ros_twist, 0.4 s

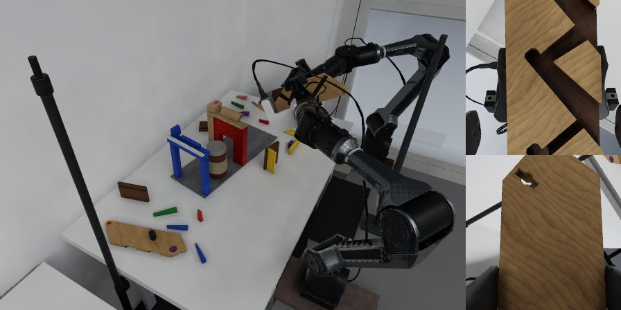R 230 0 330, 38 90 -23, -51 0 -86, 67. L 190 32 348, 37 -89 -24, 52 -1 85, 88. Camera -27 787 775, 38 -68 -63, -87 -49 0

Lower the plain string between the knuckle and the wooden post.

right_twist: {linear: {x: 0.000, y: 0.000, z: 0.000}, angular: {x: 0.00, y: 0.00, z: 0.00}}
right_gripper: {position: 0.025}
left_twist: {linear: {x: 0.014, y: -0.025, z: -0.010}, angular: {x: -0.02, y: 0.01, z: -0.01}}
left_gripper: {position: 0.088}
